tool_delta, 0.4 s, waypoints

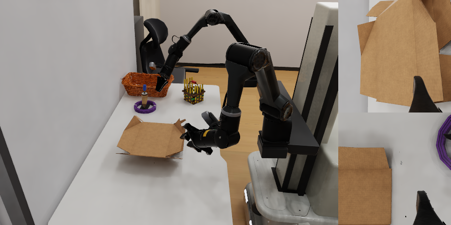R -58 620 1352, -42 79 -45, 8 53 85, 34. L 67 604 862, -53 51 68, 63 77 -8, 35. Camera 758, 0 49 87, 100 0 0

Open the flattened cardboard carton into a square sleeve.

R441477549497483566501 L500500500500500500501
